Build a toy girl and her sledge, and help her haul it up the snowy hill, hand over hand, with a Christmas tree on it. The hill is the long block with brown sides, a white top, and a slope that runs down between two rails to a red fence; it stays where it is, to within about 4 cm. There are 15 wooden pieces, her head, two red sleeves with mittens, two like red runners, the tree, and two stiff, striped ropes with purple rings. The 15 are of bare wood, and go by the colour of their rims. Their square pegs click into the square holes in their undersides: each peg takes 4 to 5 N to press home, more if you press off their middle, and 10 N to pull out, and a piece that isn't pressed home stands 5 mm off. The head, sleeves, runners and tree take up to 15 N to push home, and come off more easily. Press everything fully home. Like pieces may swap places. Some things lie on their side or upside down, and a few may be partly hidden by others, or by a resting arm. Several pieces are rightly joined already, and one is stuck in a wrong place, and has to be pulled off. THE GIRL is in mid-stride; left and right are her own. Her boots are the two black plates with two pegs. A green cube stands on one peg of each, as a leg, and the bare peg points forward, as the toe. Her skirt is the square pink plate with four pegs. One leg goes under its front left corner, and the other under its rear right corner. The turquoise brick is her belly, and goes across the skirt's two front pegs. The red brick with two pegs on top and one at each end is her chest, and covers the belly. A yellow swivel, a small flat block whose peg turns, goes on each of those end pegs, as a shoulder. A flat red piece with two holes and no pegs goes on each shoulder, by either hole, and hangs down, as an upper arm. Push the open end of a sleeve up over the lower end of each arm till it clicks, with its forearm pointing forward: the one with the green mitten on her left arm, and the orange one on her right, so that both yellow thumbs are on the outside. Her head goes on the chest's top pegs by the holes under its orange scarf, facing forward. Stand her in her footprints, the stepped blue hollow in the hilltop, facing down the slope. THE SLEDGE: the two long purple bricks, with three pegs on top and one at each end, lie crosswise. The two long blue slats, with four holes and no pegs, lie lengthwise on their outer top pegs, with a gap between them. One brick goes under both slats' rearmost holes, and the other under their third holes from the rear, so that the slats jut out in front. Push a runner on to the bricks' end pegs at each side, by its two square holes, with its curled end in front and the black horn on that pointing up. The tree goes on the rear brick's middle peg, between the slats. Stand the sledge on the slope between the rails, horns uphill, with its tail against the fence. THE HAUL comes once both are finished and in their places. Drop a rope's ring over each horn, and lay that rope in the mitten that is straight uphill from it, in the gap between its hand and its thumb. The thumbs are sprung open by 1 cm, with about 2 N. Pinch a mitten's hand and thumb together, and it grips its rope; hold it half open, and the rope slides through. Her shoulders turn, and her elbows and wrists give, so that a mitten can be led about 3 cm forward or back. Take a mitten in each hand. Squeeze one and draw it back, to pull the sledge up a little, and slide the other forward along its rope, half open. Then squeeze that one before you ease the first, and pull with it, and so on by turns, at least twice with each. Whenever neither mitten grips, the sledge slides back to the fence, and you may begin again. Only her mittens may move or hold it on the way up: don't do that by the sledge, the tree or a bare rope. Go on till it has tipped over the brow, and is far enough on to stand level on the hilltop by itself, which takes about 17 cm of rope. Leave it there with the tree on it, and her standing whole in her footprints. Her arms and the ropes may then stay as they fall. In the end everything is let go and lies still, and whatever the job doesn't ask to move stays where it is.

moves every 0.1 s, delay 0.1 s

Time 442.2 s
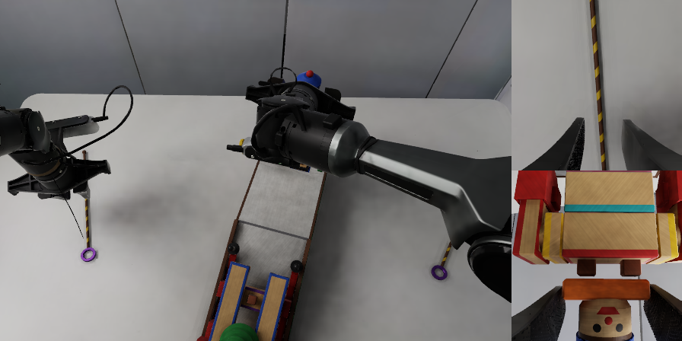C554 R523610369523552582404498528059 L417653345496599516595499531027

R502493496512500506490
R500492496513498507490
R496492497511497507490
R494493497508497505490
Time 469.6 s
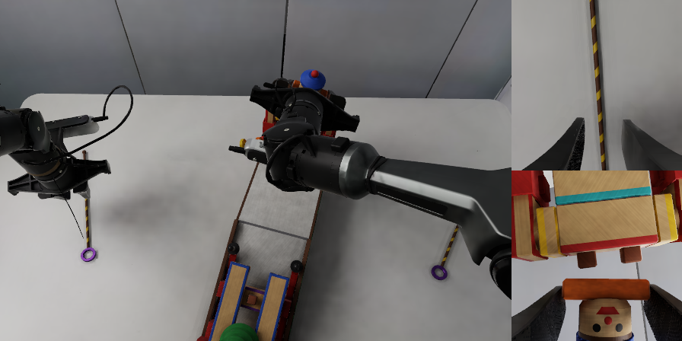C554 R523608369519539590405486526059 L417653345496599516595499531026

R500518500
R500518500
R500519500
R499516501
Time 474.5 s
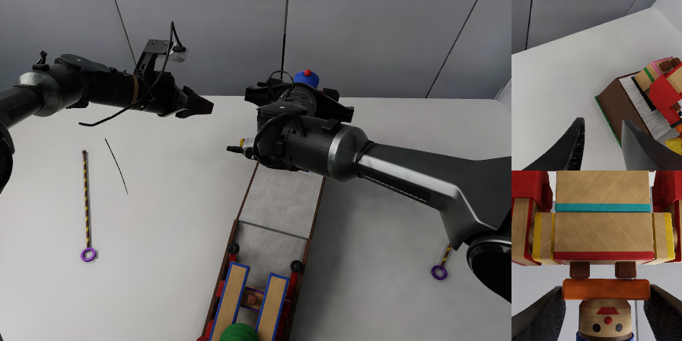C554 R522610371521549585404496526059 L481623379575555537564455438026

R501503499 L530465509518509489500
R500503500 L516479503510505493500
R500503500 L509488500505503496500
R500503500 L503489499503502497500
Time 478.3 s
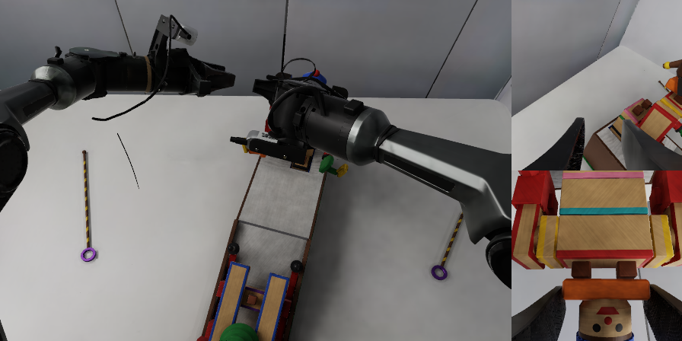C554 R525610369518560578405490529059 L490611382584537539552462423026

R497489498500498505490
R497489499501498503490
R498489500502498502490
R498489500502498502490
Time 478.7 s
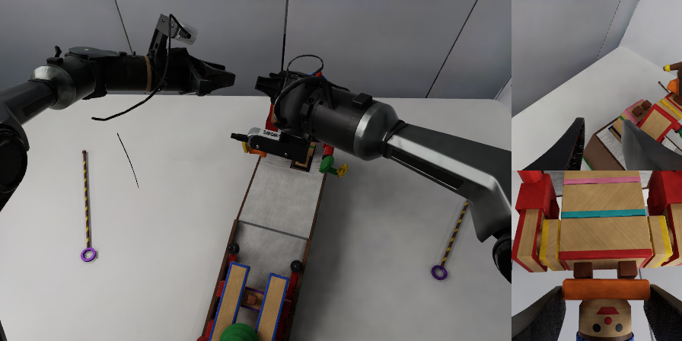C554 R525610369516563576405488530059 L490611382584537539552462423026

R498489500502499502490
R498489500502499502490
R498489500502499502490
R497488500503498502490
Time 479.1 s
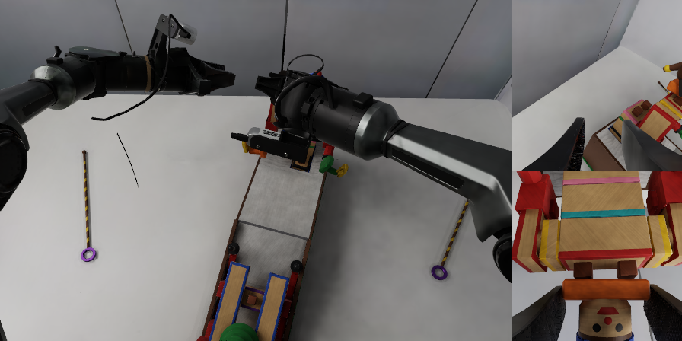C554 R525610369516563576405488530059 L490611382585536539552462423026

R497489500503498502490
R498489500503499501490
R498489500503499501490
R498489500503499501490
R498489500503498502490
R496483500504498503490
R495477500505497503490
R496478499505497503490
R496479499505497503490
R498485500504498501490
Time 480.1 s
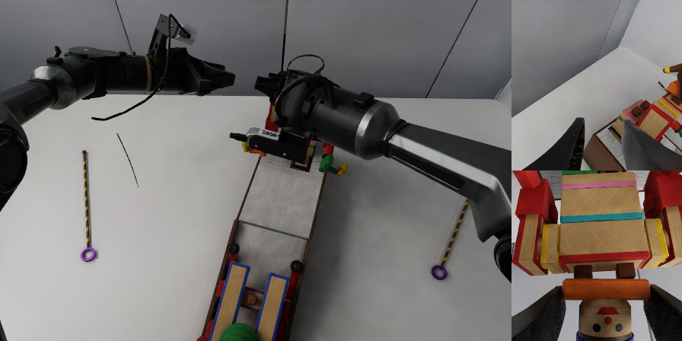C554 R524611368515564575406487530059 L490611382585536539552462423026

R500489501503499500490
R500488501503500500490
R500487501503499500490
R499487501503499501490
R499487501503499501490
R499487502504499500490
R499486502504499500490
R499486502504499500490
R499487501503499501490
R499487501503499501490
R499487501503499501490
R499486502504499500490
R500486502504499500490
R500487502504499500490
R499478502504499501490
R498468503505499501490
R498472503504499501490
R500478502504499500490
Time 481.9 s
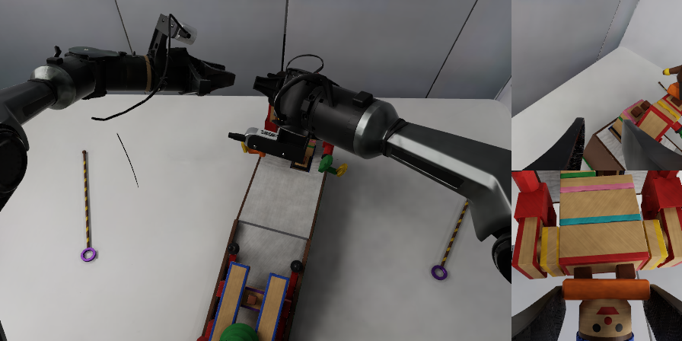C554 R524611368515565574406486530059 L490611382585536539552462423026

R500477502505499500490
R501477503505499500490
R501477503505499500490
R500477503506499501490
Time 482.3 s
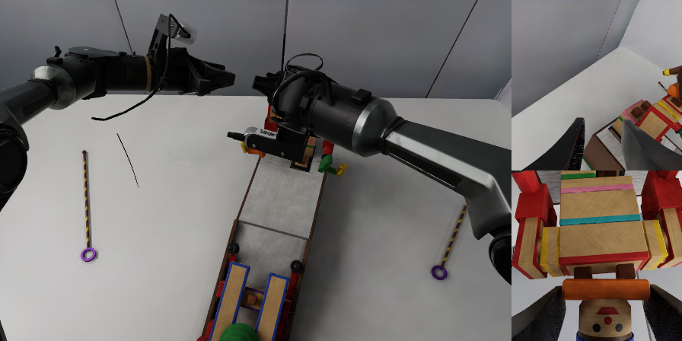C554 R523611368515566574406487531059 L490611382585536539552462423026

R500477503506499501490
R501477503506499501490
R500477503506498501490
R501477503506498501490
R500477503506498501490
R501477503506499501490
R501477503505499500490
R500477503506499501490
R501477503506498501490
R500500500500500500490
hold
R500497500
R501495501
R501495501
R501497501
R500499500
R500500500500500500490
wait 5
R500497499501500500490
R500495499502500501490
R501492499504500501490
R501490499505501502490
R500488498506501502490
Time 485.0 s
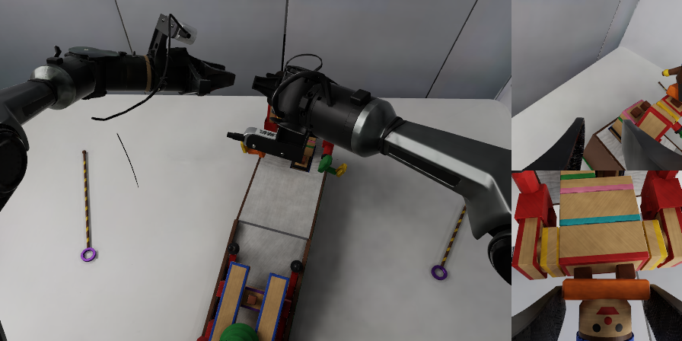C554 R523611368515566574406487531059 L490611382585536539552462423026

R500486498506500502490
R500485498506500502490
R500485499506500502490
R500485499505500502490
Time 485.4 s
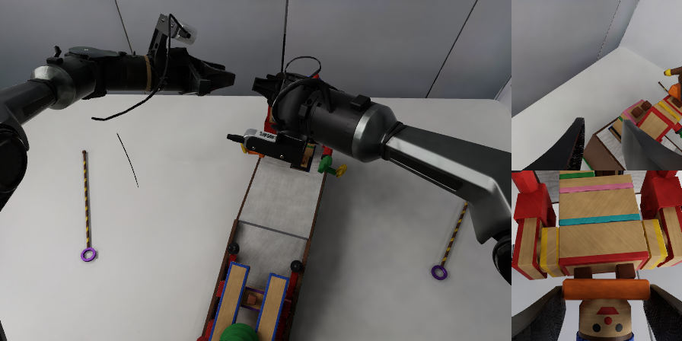C554 R523611368515564576406486531059 L490611382585536539552462423026

R500486500504500502490
R500486500504500502490
R500486500504500502490
R500486500504500502490
R500486500504500502490
R500486500504500502490
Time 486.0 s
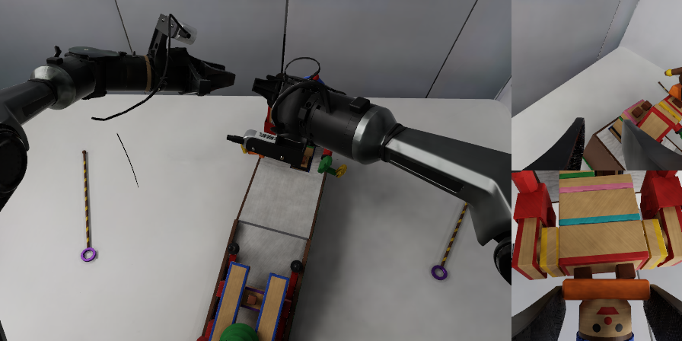C554 R523611367515563576406485531059 L490611382585536539552462423026

R500487500503500502490
R500488501503499502490
R499489501
R499489501
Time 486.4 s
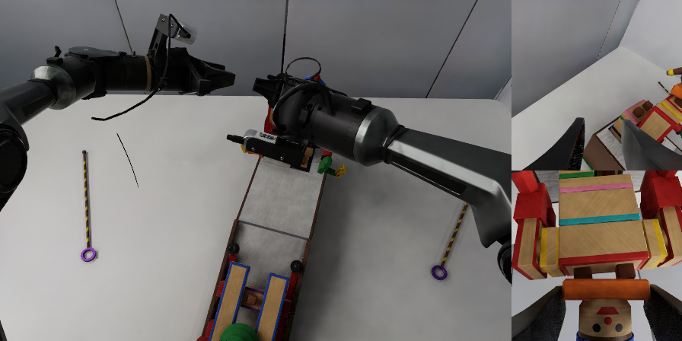C554 R524610367515563576406484531059 L490611382585536539552462423026

R499489502
R499489502
R499489502
R499489502
R499489502
R499490502
R499491502
R499491502
R500492501
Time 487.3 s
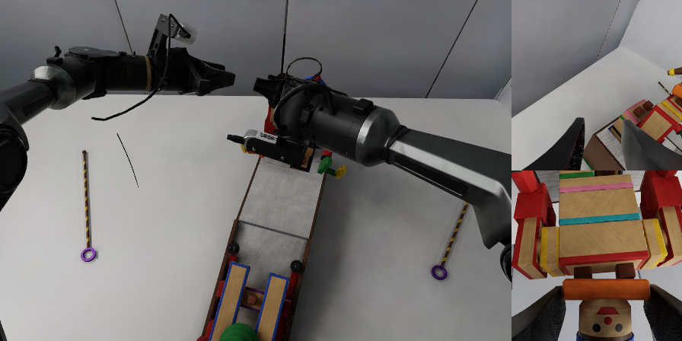C554 R524610367515563577406483531059 L490611382585536539552462423026

R500495502
R499499502
R499501502
R499501502
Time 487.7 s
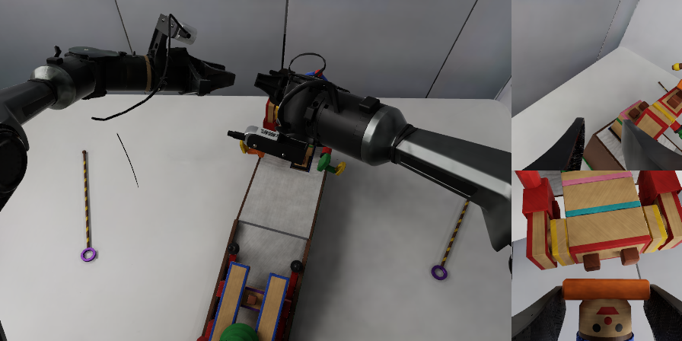C554 R524608367514562577407482531059 L490611382585536539552462423026

R499501502
R499501502
R499501502
R499500502
hold
R500502501
R500503501
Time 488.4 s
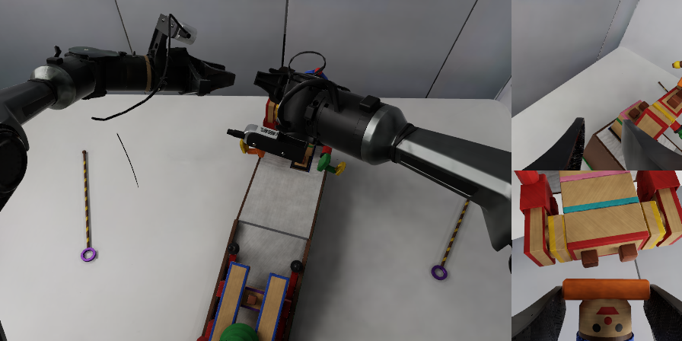C554 R524607367514561578407482531059 L490611382585536539552462423026

R500503501
R505507503497502497490
R510512505495504495490
R508515505496503496490
R505518504497502497490
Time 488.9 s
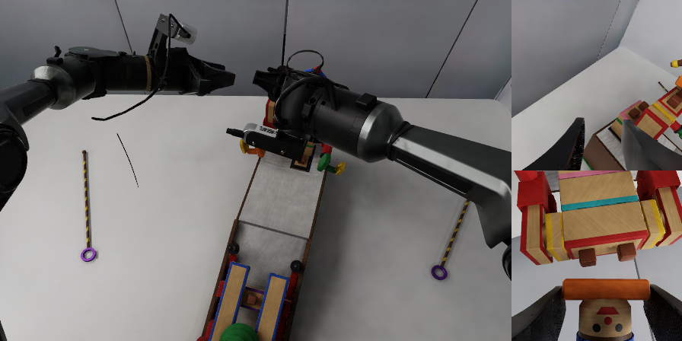C554 R524608368515562577406484531059 L490611382585536539552462423026

R502517502
R502516501
R503517501
R501519500
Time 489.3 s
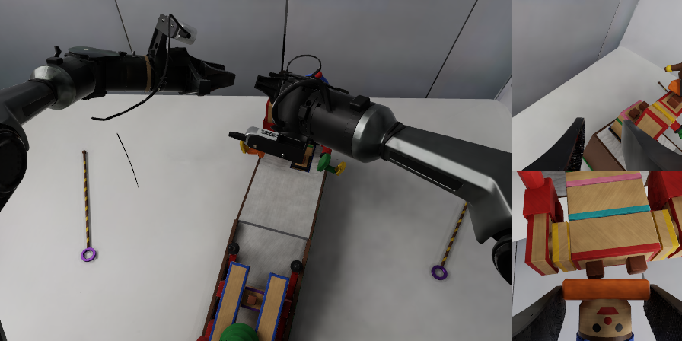C554 R525610368517562576407486533059 L490611382585536539552462423026

R501521499
R500523498
R497520495
R495516493497501499490
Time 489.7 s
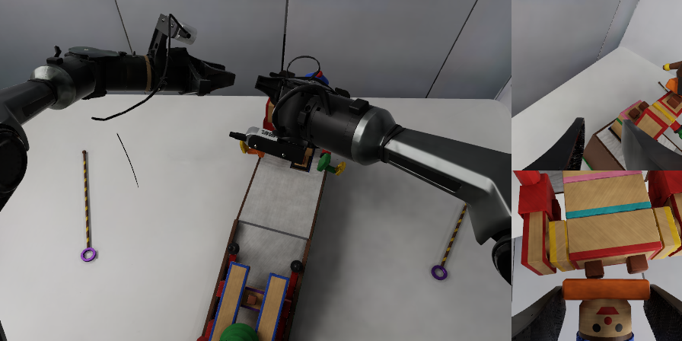C554 R525610369517560578407485532059 L490611382585536539552462423026

R492517491496502500490
R489518489496501500490
R488519489495501500490
R489520490495501500490
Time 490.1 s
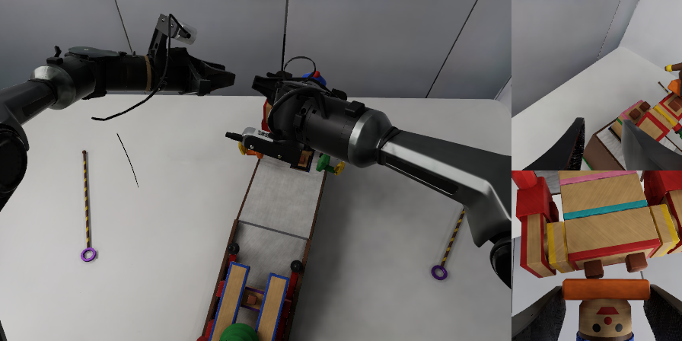C554 R523610368517559579407483533059 L490611382585536539552462423026

R492521492496501496490
R495522494498500494490
R496525493499500492490
R497527493498500491490
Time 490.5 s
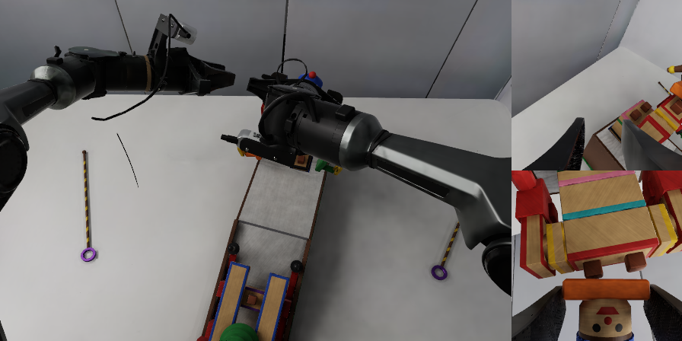C554 R522609368519557579407486533059 L490611382585536539552462423026

R499527493498501491490
R499528493498501491490
R500528494498501491490
R500529494498500491490
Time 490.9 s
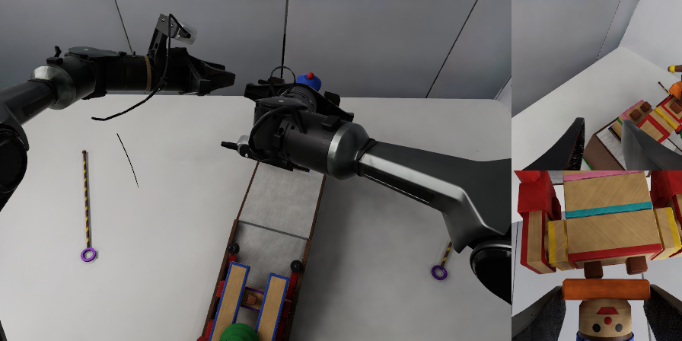C554 R522610368524552582406492533059 L490611382585536539552462423026

R501525497497500495490
R503521499497499499490
R500516498496498501490
R499510497495498501490
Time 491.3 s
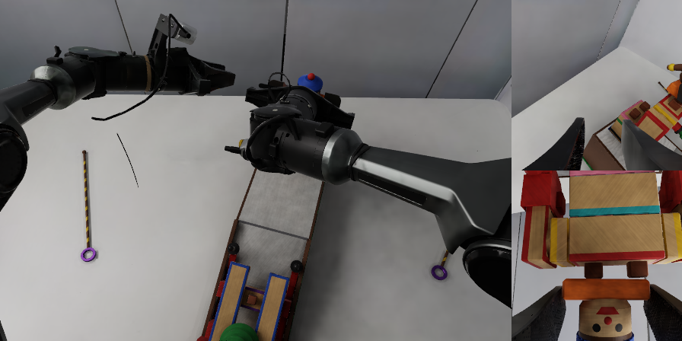C554 R523610368527549583406496533059 L490611382585536539552462423026

R497510496495498500490
R498511496496499500490
R498511497497500500490
R498511497497500501490
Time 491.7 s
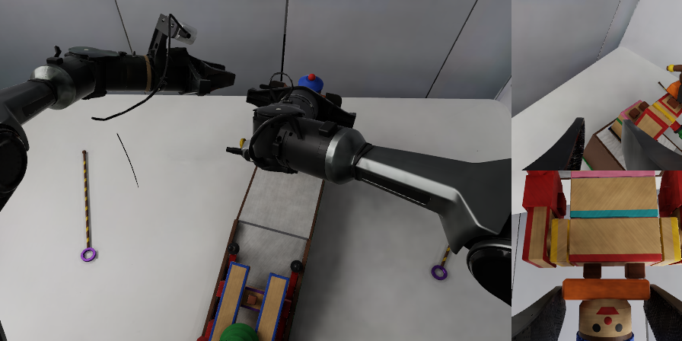C554 R524611368526550583405497532059 L490611382585536539552462423026

R498511497497500501490
R498511497497499501490
R498511497497500501490
R498511497497500501490
R498511497497500501490
R498511497497500501490
R498511497497500501490
R498511497497500501490
R498510497497500501490
R498509497497500500490
R499508498
R498508498
R498508498
R499508498
R499508498
R499508498
R499508498
R498508498
R499508498
R499507498
R501500499499500500490
R504493499500501499490
R496494499499498499490
R489496499498494500490
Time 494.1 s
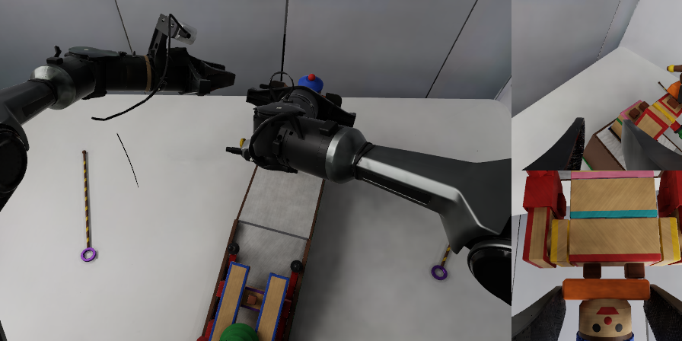C554 R523611368525551582405497532059 L490611382585536539552462423026

R490498499499495500490
R493500499500497500490
R495500500
R495500500
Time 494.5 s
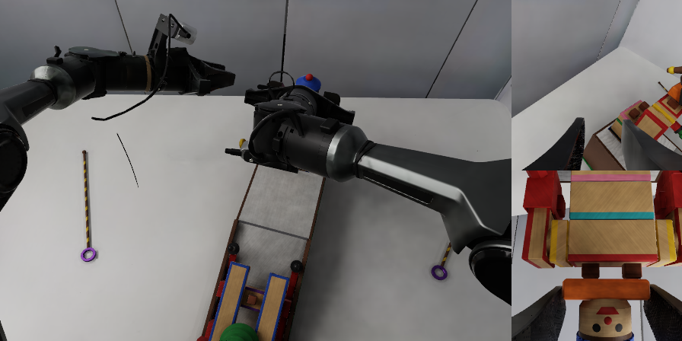C554 R522610368524552582404498529059 L490611382585536539552462423026

R495500500
R495500499
R495500500
R495500500
R495500499
R495500500
R495500500
R495500499
R495500499
R495500500
R495500500
R495496499
R496493499
R496494500
R496496500
R496496500
R496496500
R496496500
R497496500
R497496500
R497496500
R497496500
R497496500
R498497500
R498497500
R498497500
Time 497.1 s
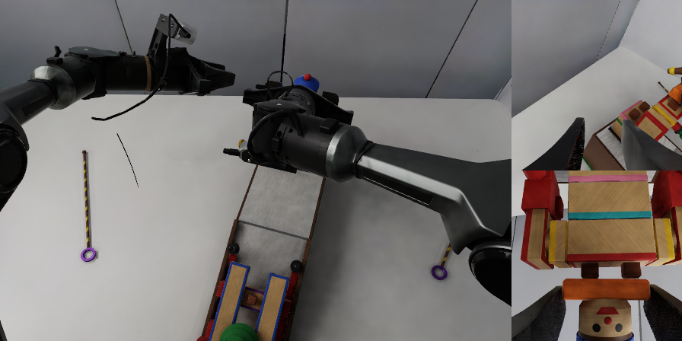C554 R522610367523553582404497529059 L490611382585536539552462423026

R499497500
R499497500
R499497501
R499497500
R499497500
R499497500
R499497500
R499497500
R499497501
R500498501
R500498501
R501498501
R502498501
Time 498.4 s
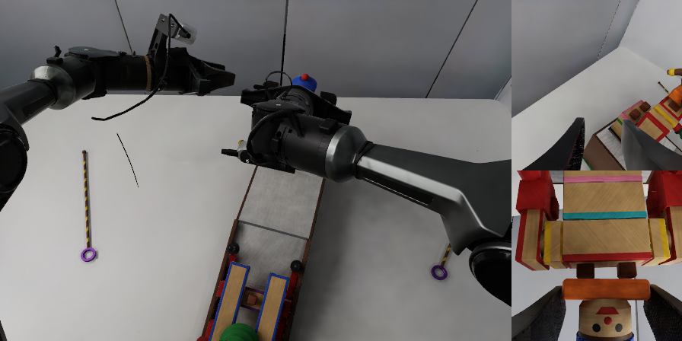C554 R521610367522553582404497528059 L490611382585536539552462423026

R502498501
R502493501
R503488501
R503491501
R504495501
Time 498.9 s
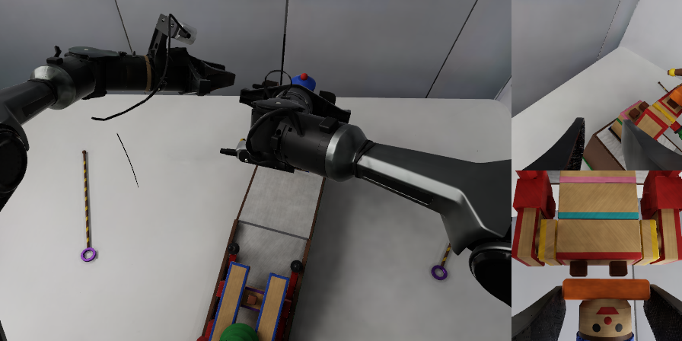C554 R520610367521554582404497527059 L490611382585536539552462423026

R505495502
R505494502
R506494502
R506494502
R506494502
R506494502
R506495502
R505495502
R505495502
R505495502
R505495502
R505495502
R504496502
R503497501
